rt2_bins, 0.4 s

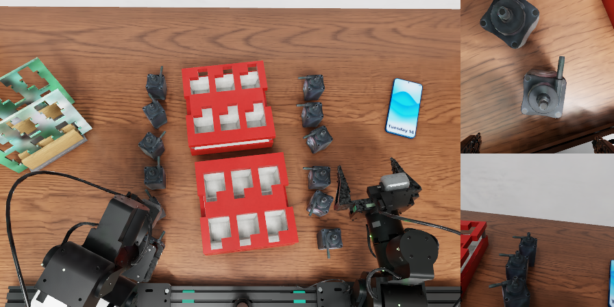R 240 -233 201, 99 12 -7, 12 -99 8, 95. L 103 206 140, 23 -7 -97, -40 -92 -3, 63. Camera 31 31 903, 32 0 -95, -1 -100 0

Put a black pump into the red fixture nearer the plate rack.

0 128 128 128 128 128 128 0 128 128 116 129 131 127 87
